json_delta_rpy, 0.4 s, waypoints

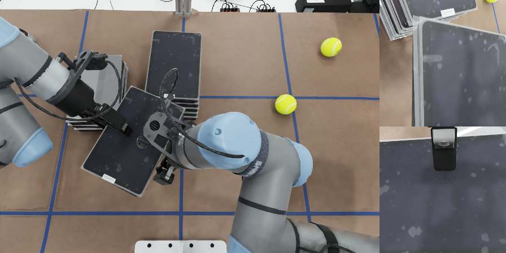R 344 29 197, 18 34 -92, 89 -45 1, 88. L 394 144 226, -26 -52 -81, -36 -73 58, 88. Camera 195 -15 793, 35 -2 -94, -1 -100 2

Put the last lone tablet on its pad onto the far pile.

{"right": {"position": {"x": 106.5, "y": -34.2, "z": 5.7}, "rotation": {"roll": 1.1, "pitch": -0.3, "yaw": 8.5}}, "left": {"position": {"x": 92.5, "y": -36.6, "z": 4.6}, "rotation": {"roll": -0.4, "pitch": 0.1, "yaw": 7.7}}}
